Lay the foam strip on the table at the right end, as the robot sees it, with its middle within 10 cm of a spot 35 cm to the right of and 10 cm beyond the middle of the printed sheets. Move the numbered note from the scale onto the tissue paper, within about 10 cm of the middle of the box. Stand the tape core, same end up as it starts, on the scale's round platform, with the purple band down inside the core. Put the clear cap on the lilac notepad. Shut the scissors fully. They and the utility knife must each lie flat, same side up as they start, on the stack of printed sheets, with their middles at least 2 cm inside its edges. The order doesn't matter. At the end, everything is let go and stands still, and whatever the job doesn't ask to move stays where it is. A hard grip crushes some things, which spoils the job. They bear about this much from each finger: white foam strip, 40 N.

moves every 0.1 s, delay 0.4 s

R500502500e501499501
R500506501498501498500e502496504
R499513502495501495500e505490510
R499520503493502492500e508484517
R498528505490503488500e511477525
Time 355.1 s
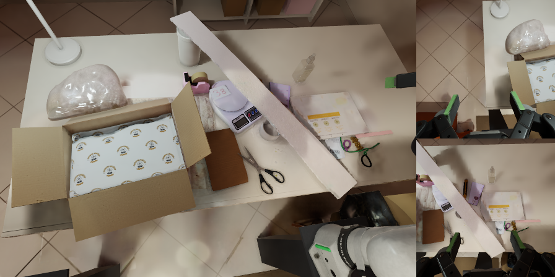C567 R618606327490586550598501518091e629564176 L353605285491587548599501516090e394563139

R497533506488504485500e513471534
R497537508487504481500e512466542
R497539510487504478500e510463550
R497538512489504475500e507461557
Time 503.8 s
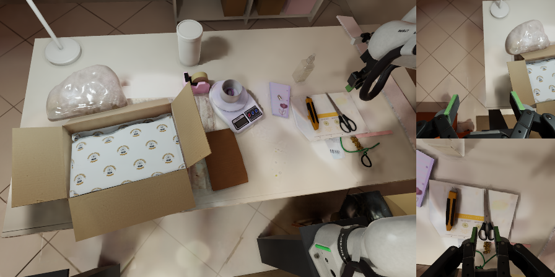C567 R647674372500600499594501535034e626546273 L353605285491587548599501516090e394563139

R501501502
hold
hold
hold
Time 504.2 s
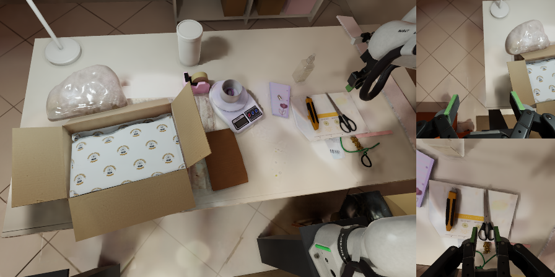C567 R647674372500600499594500535034e626546273 L353605285491587548599501516090e394563139

hold
hold
hold
hold
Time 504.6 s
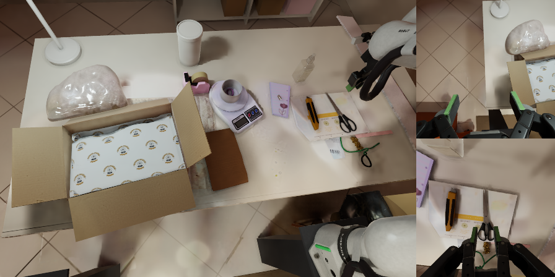C567 R647673372500600500594500535034e626546273 L353605285491587548599501516090e394563139

done
